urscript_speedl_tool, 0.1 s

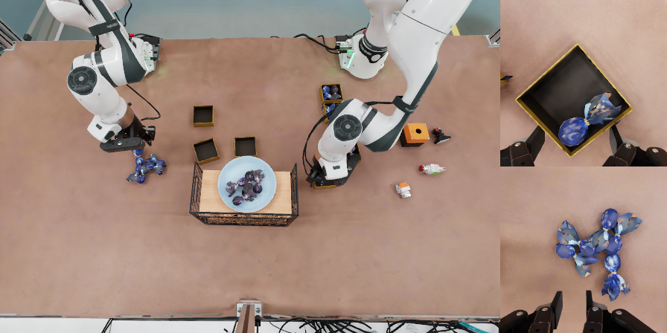R -400 821 400, 0 100 0, -99 0 -14, 30. L 235 913 318, 0 100 1, -59 0 -81, 76. Camera 934, -2 94 35, 100 2 0

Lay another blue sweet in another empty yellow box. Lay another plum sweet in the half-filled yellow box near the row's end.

speedl(in_tool([-0.015, 0.063, 0.019, 0.00, -0.02, -0.12]), a=5) # right
rq_move(171) # right
speedl(in_tool([-0.011, 0.015, -0.127, -0.01, -0.01, -0.07]), a=5) # left
rq_move(38) # left
